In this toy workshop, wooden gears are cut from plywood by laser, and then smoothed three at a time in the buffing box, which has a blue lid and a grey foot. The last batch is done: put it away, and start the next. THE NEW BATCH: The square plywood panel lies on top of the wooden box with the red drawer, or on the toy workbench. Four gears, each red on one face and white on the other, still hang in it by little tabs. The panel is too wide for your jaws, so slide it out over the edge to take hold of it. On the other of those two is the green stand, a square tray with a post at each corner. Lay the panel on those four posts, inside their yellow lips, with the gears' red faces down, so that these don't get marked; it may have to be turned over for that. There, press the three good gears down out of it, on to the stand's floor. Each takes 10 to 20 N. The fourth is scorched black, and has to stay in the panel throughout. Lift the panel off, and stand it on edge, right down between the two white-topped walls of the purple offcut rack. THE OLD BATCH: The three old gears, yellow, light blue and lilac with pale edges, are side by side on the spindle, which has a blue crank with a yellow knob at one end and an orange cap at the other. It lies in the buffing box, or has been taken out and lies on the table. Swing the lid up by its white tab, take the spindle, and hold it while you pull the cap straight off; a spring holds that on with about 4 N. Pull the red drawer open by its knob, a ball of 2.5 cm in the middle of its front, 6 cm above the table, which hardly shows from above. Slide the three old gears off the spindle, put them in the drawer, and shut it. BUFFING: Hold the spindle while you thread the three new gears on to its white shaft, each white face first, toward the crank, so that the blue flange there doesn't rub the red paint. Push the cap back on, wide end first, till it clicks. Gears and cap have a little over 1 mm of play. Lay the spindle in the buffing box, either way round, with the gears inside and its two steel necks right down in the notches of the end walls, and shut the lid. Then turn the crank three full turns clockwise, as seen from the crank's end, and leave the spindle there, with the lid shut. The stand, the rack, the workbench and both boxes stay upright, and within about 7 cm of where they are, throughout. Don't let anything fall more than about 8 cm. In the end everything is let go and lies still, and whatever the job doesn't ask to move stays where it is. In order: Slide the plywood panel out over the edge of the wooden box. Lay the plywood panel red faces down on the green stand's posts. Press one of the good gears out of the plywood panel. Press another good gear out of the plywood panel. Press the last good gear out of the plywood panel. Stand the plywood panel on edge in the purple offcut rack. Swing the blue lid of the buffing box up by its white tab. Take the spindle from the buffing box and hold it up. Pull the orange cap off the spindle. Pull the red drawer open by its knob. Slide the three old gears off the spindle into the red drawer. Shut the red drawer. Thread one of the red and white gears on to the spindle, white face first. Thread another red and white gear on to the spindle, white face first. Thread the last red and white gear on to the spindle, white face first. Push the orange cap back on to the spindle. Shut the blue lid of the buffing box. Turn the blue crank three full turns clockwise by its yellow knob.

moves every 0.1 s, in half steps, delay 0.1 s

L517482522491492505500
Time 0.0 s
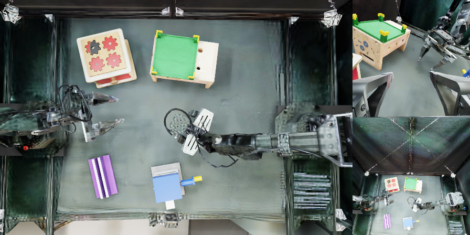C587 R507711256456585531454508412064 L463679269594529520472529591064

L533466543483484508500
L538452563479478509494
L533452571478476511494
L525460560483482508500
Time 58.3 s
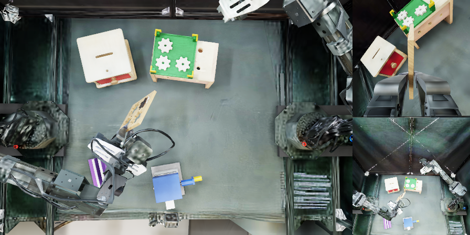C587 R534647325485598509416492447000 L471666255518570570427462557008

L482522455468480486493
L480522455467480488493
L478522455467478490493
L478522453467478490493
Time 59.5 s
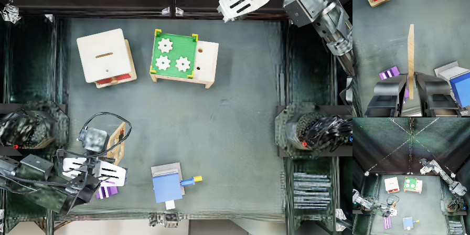C587 R534647325485598509416492447000 L457671232514596524402510518008

L467512439469474504493
L466508439467474504493
L460506434467476506493
L458502434467476508493
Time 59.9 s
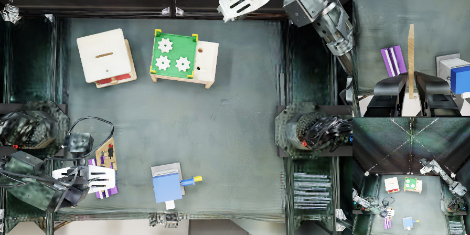C587 R534647325485598509416492447000 L451671223512599507401512496008

L456500438471480508493
L459500444475484509493
L465504455479488509493
L476506467487494508493
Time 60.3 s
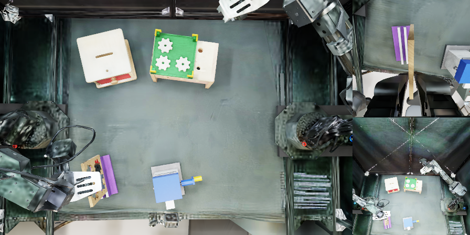C587 R534647325485598509416492447000 L443669214510599490402508480008

L487520478493498505493
L492532485
L496534487
L498532488
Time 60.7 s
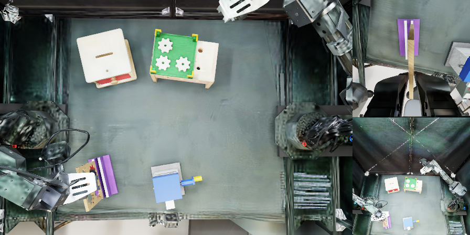C587 R534647325485598509416492447000 L440670211510598485403506476008

L499530490499502506493
L497532490499502506493
L499532490499502506493
L499528490
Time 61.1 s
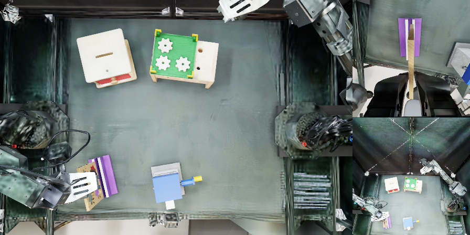C587 R534647325485598509416492447000 L440673210510598484403506476008

L501520492
L501518494501502504493
L501516494501504504493
L501514494501504504493
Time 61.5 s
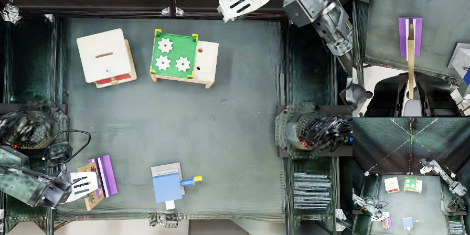C587 R534647325485598509416492447000 L440674210510598483403505475008

L501514494501502504493
L501514494503502506493
L501514494503504506493
L501514494501504506493
L503512492
L503512492
L503512492
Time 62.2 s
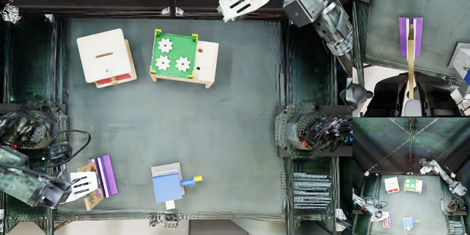C587 R534647325485598509416492447000 L439674210510598483403505475008

L505512495
L505512495
L503514494503504504493
L503512494
L503512494
L503512494
L503512492
L503512492
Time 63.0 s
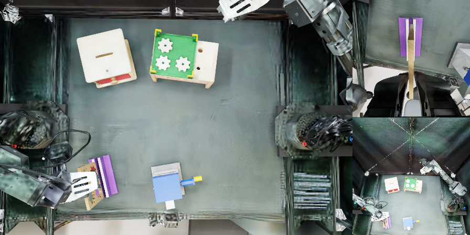C587 R534647325485598509416492447000 L439675210509598484403505475008

L503510492
L503506494
L501506494
L503506492
L503506494
L503506494
L500516498
L500524500500502502493
L500530502
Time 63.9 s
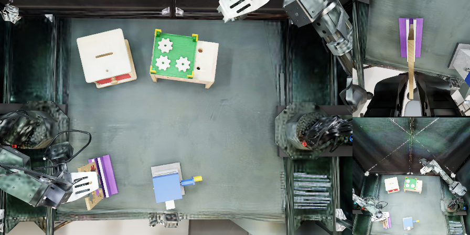C587 R534647325485598509416492447000 L439676210509598484403505476008

L498524502
L499522504499502504493
L499522504
L499522506
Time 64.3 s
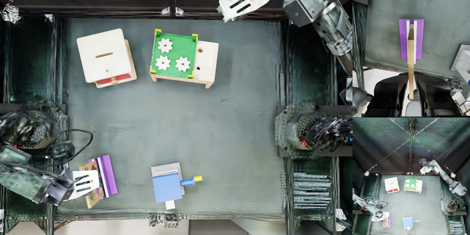C587 R534647325485598509416492447000 L439679211509598483403504477008

L499522506499500504493
L501520504
L502514502
L500512500
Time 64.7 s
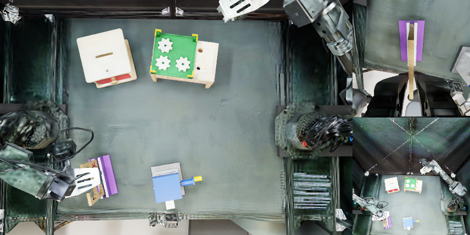C587 R534647325485598509416492447000 L439681212508598483403504476008

L500510500
L500510500
L500510500
L502508500
L502508500
L502508500
L502508500
L502508498
L502508498
L500508498
L500508498
L502508500
L500508498
L500508498
L500508498
L502508500
L502508500
L500508498
L502508498
L500508498
L500508498
L500508498
L500508498
L499506504499502506493
L499504510499502508493
L500500514501500508493
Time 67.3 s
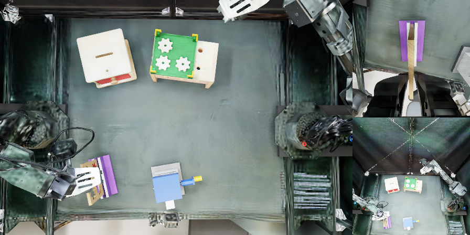C587 R534647325485598509416492447000 L439681212507598482403503477008

L501500508
hold
L504496499
L506496499
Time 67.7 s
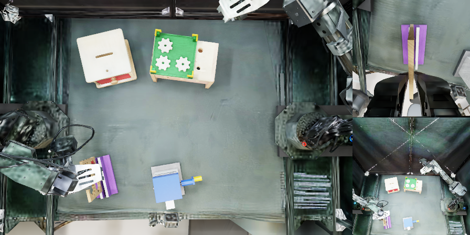C587 R534647325485598509416492447000 L438681214504598483403500477008

L506496499
L506496497
L506498497
L506496497
L506496497
L506496497
L506496497
L506496497
L504498499
L504498499
L504498501
hold
hold
hold
L504498499
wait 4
L497502506
L494502511
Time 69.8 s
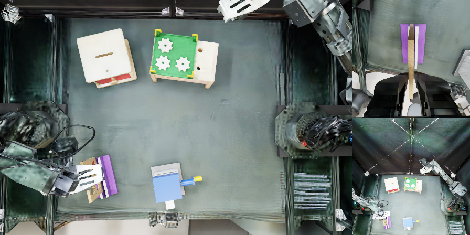C587 R534647325485598509416492447000 L438681214504598483403500477008

L494502515
L493504511
L491506507
L491506505
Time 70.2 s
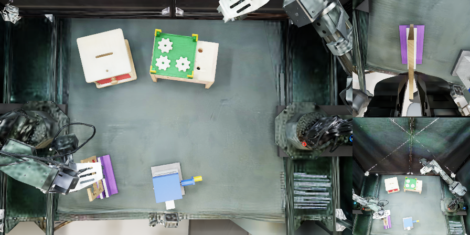C587 R534647325485598509416492447000 L439681215505598482403501477008

L489506505
L491508505
L491508505
L491506505
L491506505
L492506503
L492508503
L492508503
L491506505
L491506505
L491508505
L492506503
L494506503
L492508503
L493508505
L493506505
L491508505
L494506503
L494506503
L491508505
L491508505
L494506503
L494506503
L491508505
L492506503
L494506503
L494506503
L494506503
L494506503
L491508505
L494506503
L494506503
L491506505
L494506503
L494506503
L491508505
L492508503
L494506503
L494506503
L494506503
L494506503
L494506503
L494506503
L491506505
L491508505
L494506503
L494506503
L494506503
L494506503
L494506503
L494506503
L492508503
L489512507
L487516510
L486518514
L486518512
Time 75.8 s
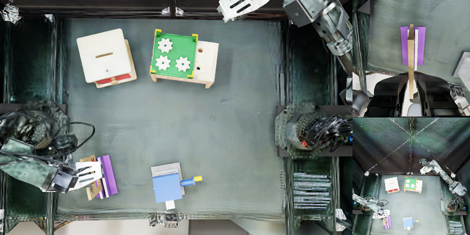C587 R534647325485598509416492447000 L438682216504598482403500477008

L489512511
L491512509
L493512507
L493512507
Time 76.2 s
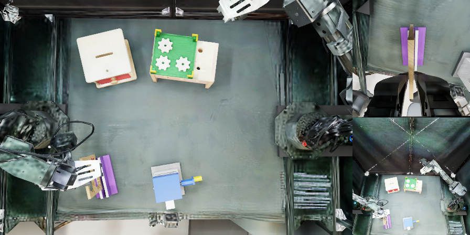C587 R534647325485598509416492447000 L438682216505598481403501477008

L491512509
L491512509
L493512509
L493512507
L493512507
L493512507
L491512509
L491512509
L490514513
L490516517
L490518519501500504493
L500500500500500500493
L500500500
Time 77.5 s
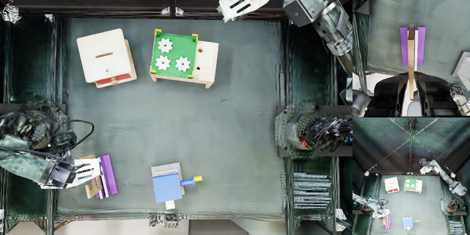C587 R534647325485598509416492447000 L437682217506598480403502477008

L498500500
L498498500
hold
hold
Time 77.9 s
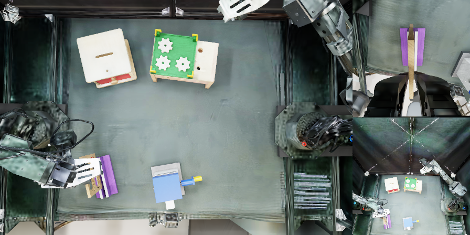C587 R534647325485598509416492447000 L437682217506598481403502477008

L498492498
L498486498
L496484501499502504493
L493486505501502506493
L497490506
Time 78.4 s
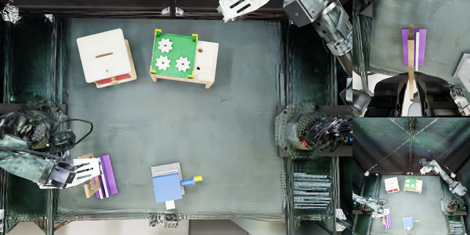C587 R534647325485598509416492447000 L436680217504598482403499478008

L500494502
L502496500
L502496498
L502496498
L502496500
hold
L502498498
L504496499
L504496499
L502496498
L502498498
L504496501
L502496498
L502496498
L502498498
L502498498
L504496499
L504496499
L502496498
L502496498
L502496498
L502496498
hold
L502496498
L502496498
L504504502
L502510502
L501514504
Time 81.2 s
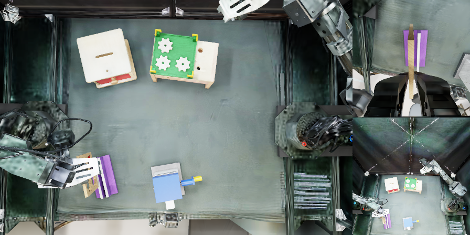C587 R534647325485598509416492447000 L436679218503598482402498478008

L497520508502500502493
L493524507
L493526509504500502493
L493520507
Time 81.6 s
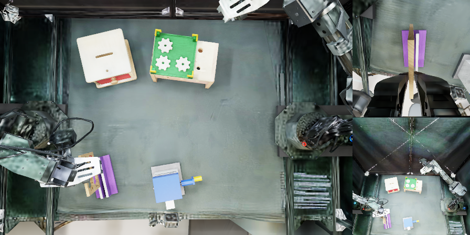C587 R534647325485598509416492447000 L437681218503598482402499478008

L493514505
L493512505
L493512505
L493512505
L493512505
L493512505
L493512505
L493512505
L493512505
L493512505
L496510503
L491514507
L486518512
L486520516501500504493
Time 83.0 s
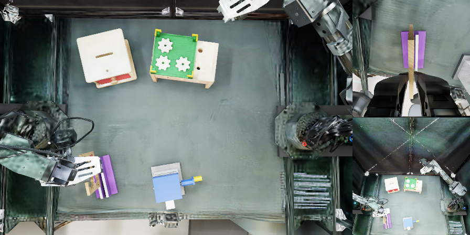C587 R534647325485598509416492447000 L437682219504598482402500478008

L486520514
L486520512503500506493
L488520513503500506493
L486520512503500506493
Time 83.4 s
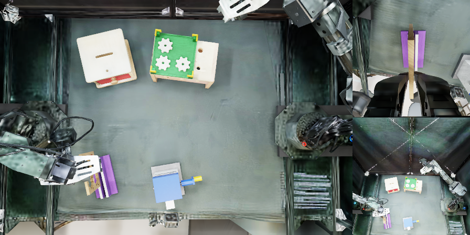C587 R534647325485598509416492447000 L437682219505598481402501478008

L486520512503500506493
L486520512505500507493
L488518513505500507493
L488518513505500507493
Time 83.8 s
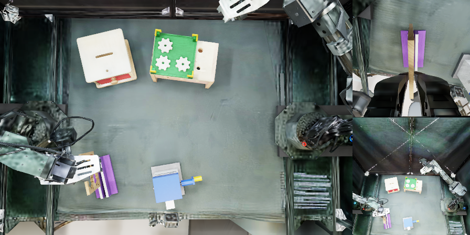C587 R534647325485598509416492447000 L437682219505598480402501478008

L486520512505500507493
L484518518505500507493
L481518522505502507493
L481518522505500507493
L483518520505500507493
L484520518507500507493
L486518516507500507493
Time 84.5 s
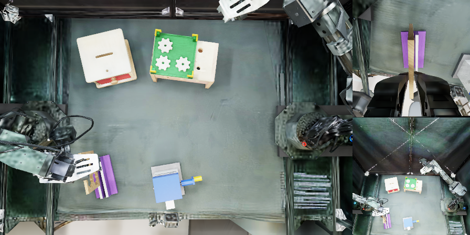C587 R534647325485598509416492447000 L436682220506598479402501479008

L486518516507500507493
L486518516507500507493
L484520516507500509493
L486518516507500507493
L486518516507500507493
L486518516507500507493
L486518516507500507493
L486518516507500507493
L484518516507500507493
L486518516507500507493
L486518516507500507493
L486518516507500507493
L486520516507500509493
L486520516507500509493
L486518516507500507493
L486518516507500507493
L486518516507500507493
L486520516507500507493
L486520516507500509493
L484520516507500509493
L486518516507500507493
L486518516507500507493
L486520516507500509493
L485516522507500509493
L483516526507502509493
L482516528507500511493
L485516524507500509493
L486516518507500509493
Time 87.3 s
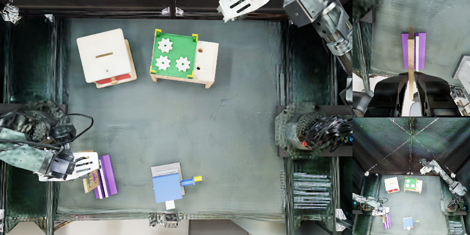C587 R534647325485598509416492447000 L436682221504598480402500479008

L486516516507500509493
L488516517507500507493
L488516517507500507493
L488516517507500507493
L488516517507500507493
L486518516507500507493
L488516517507500507493
L488518517507500507493
L488516517507500507493
L488516517507502507493
L485518520509500507493
L483520526509500509493
L482522528511502509493
L480526532511502511493
L480530534511500509493
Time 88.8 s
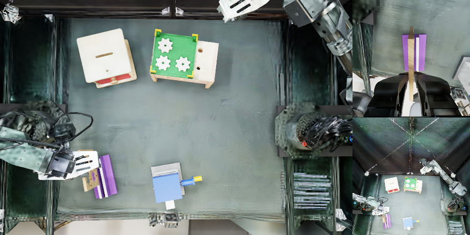C587 R534647325485598509416492447000 L436681222504598480402500480008

L500500500500500500493
L500500500
L498502502
hold
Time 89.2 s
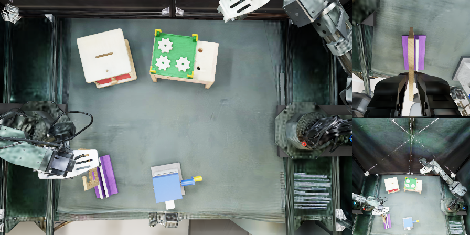C587 R534647325485598509416492447000 L436681223504598480402500479008

hold
L496494501502500502493
L494486503503500504493
L489482505507500507493
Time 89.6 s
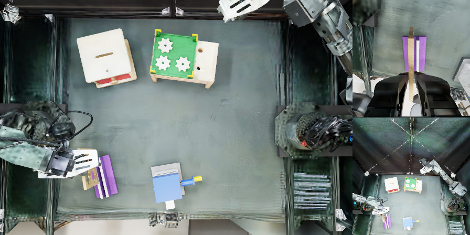C587 R534647325485598509416492447000 L435681223503598481402499480008

L487482506511500509493
L492486503507500507493
L496492499
L502496498
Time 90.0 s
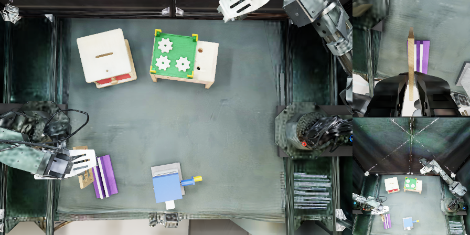C587 R534647325485598509416492447000 L433679224498599486402495479008

L502496498
L502496496
L502496496
L502496496
L502496496
L502496496
L502496496
L502496498
L502496498
L502496496
L502496496
L502496496
hold
L502496498
L502496496
L500496498
L502496498
L500498498
L502496496
L502496496
L502496496
L502496498
L502506498
L502514500
L500520500
L496518501
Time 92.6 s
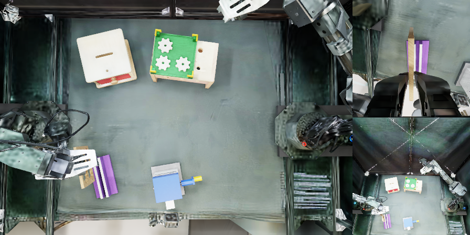C587 R534647325485598509416492447000 L433680224499599486402495479008

L496518503
L496518503502500502493
L496520503
L496522503
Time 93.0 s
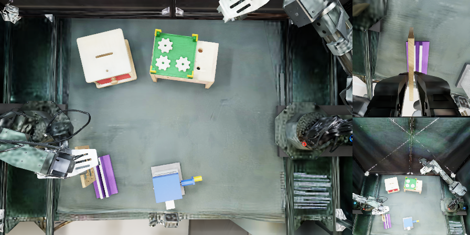C587 R534647325485598509416492447000 L433682224499599486402496479008

L496518503
L496512503
L496508503
L498506502
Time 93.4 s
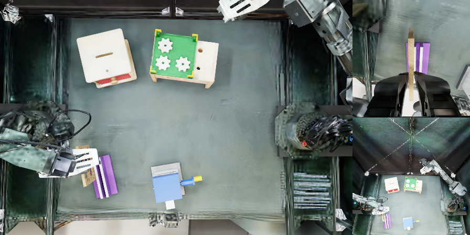C587 R534647325485598509416492447000 L433684225499599486402496479008

L496506501
L498504502
L498504502
L498502502
L498504502
L498504502
L498502502
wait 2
L495504505504500501493
L491508511
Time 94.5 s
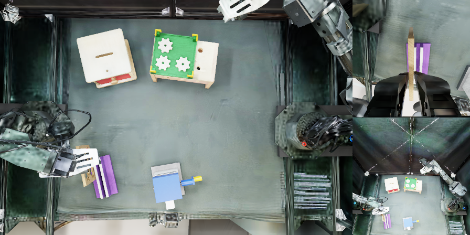C587 R534647325485598509416492447000 L433684225498599486402495479008

L491506509504500501493
L489506509504500502493
L491506509504500501493
L491506507
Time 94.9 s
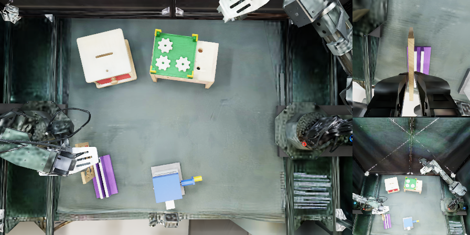C587 R534647325485598509416492447000 L432686227497599489402495479008

L493510505
L496512501
L498516502
L498516502
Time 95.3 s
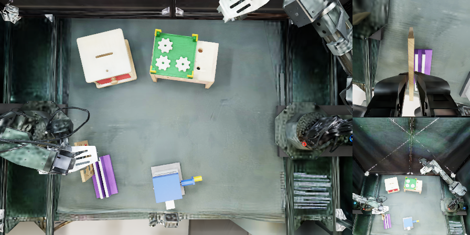C587 R534647325485598509416492447000 L431687227497599490402495479008

L498518500
L498518500
L498514500
L498514500
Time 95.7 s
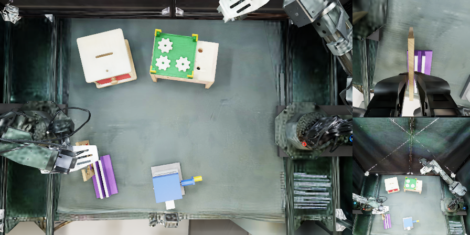C587 R534647325485598509416492447000 L431690227498599490402496479008

L498518500
L500500500
L500500500
L498500500
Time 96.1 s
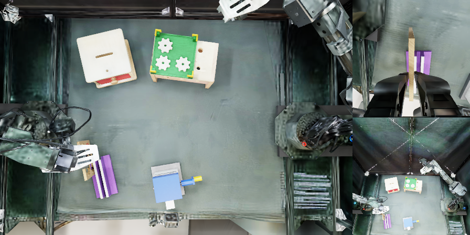C587 R534647325485598509416492447000 L431690228498599490402496479008

hold
L498506500
L500512500
L500516498
L500500500500500500493
L500500500
L500500500
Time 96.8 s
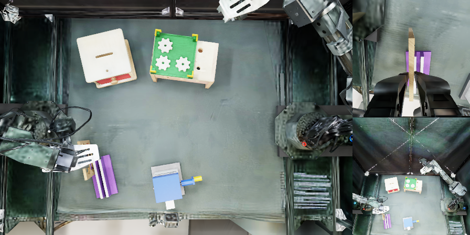C587 R534647325485598509416492447000 L432690228499599490402496479008

L500498500
hold
L502488498
L504482497
L509476493
L515474490
L518476488
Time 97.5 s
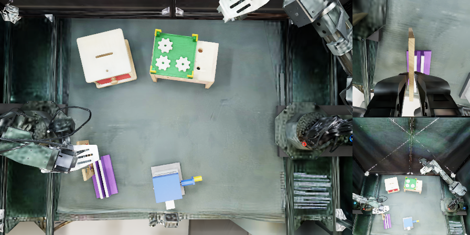C587 R534647325485598509416492447000 L432688228498599490402496479008

L518476486
L514482488
L509488493
L507492495
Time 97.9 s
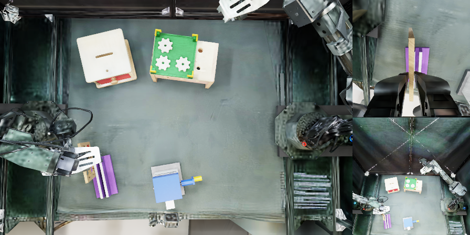C587 R534647325485598509416492447000 L434686227497599490402495479008

L507492495
L505492495
L505492495
L505492495
L507492495
L505492495
L505492495
L507492495
L505492495
L505494495
L505494495
L505494495
L505494495
L507492495
L505494495
L505494495
L505494495
L505492495
L507492495
L505494495
L505494495
L505492495
L502494500
L501494506499500496493
L499494510499500494493
L496498512
L499500508
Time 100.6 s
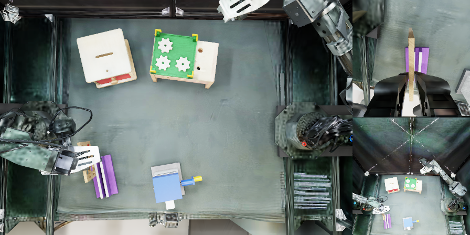C587 R534647325485598509416492447000 L434685228499599490402497479008

L499500504
hold
hold
L499504506
L499508508501500496493
